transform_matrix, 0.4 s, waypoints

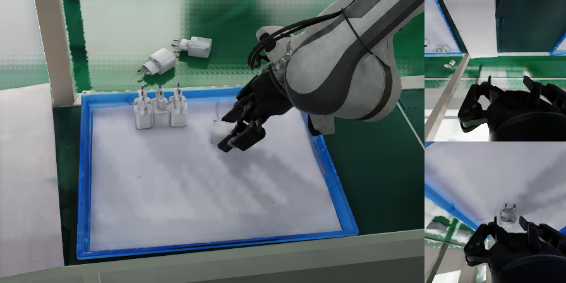R 412 -156 24, 14 52 -84, -96 28 1, 65. L 352 435 404, 50 0 -87, 1 100 0, 88. Camera -241 30 706, 67 -17 -72, -16 -98 8
right matrix: -0.240 -0.961 0.138 0.412 -0.810 0.276 0.518 -0.156 -0.536 0.013 -0.844 0.024; gripper: 0.065
left matrix: -0.869 0.007 0.495 0.352 0.006 1.000 -0.003 0.435 -0.495 0.001 -0.869 0.404; gripper: 0.088

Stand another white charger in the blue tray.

right matrix: -0.223 -0.964 0.145 0.414 -0.807 0.266 0.526 -0.157 -0.546 0.000 -0.838 0.028; gripper: 0.020
